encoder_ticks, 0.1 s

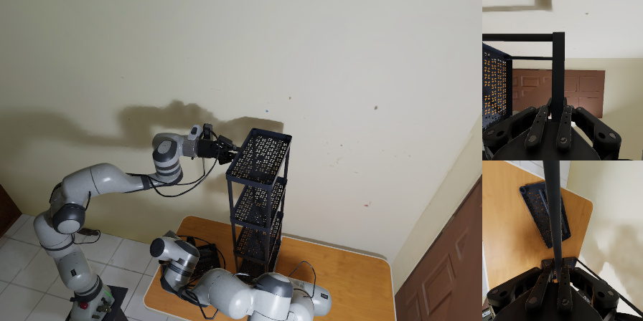R joints -8 -40 84 -128 8 120 -25, 179 -11 273, 52 -18 -83, 85 9 51, 16. L joints -43 2 -14 -86 -86 144 -5, 337 -201 771, -4 -100 0, 0 0 100, 28. Camera -585 -351 1545, 74 12 -66, 15 -99 -1
1953,1590,2999,588,2139,3419,1769,16,1555,2076,1893,1070,1070,3689,1995,28

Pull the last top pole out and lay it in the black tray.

1872,1606,3085,600,2140,3450,1752,0,1555,2076,1893,1070,1070,3689,1995,0
